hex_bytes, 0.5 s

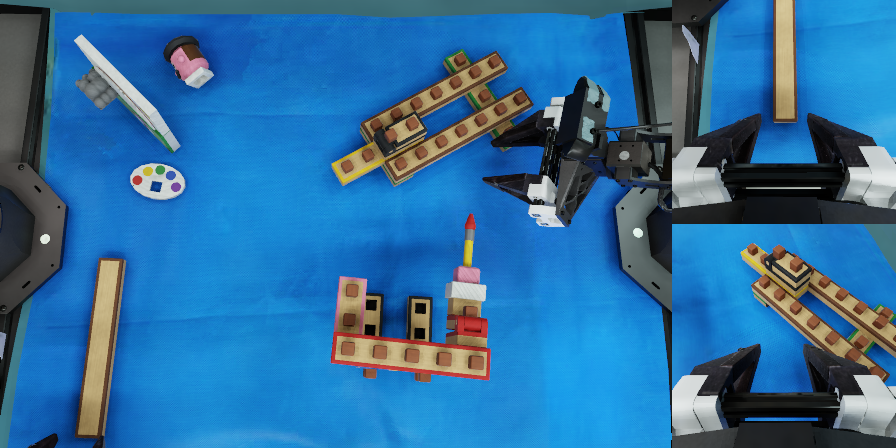R 217 705 250, -77 60 21, 27 0 96, 47. L -296 719 -94, 3 72 69, 100 0 -4, 52. Camera 770, 1 97 23, 100 -1 0

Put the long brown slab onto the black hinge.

8008008008008008003EE8047FB7FB8008008002EB
